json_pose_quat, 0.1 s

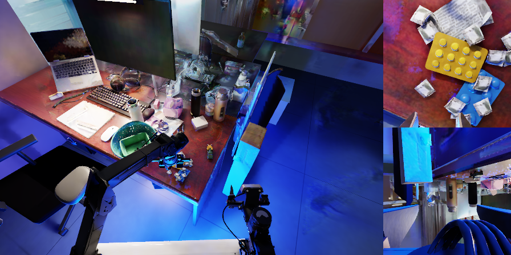R 238 -301 88, 96 1 -27, 0 100 4, 88. L 360 2 75, 20 -1 -98, -2 -100 0, 32. Camera -58 -69 839, 65 -3 -76, -3 -100 1
{"right": {"position": [0.238, -0.301, 0.088], "rotation": [0.605, 0.012, 0.796, 0.014], "gripper": 0.088}, "left": {"position": [0.360, 0.002, 0.075], "rotation": [0.002, 0.995, -0.009, 0.103], "gripper": 0.032}}

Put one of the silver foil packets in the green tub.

{"left": {"position": [0.359, 0.013, 0.059], "rotation": [-0.025, 0.979, 0.179, 0.096], "gripper": 0.031}}
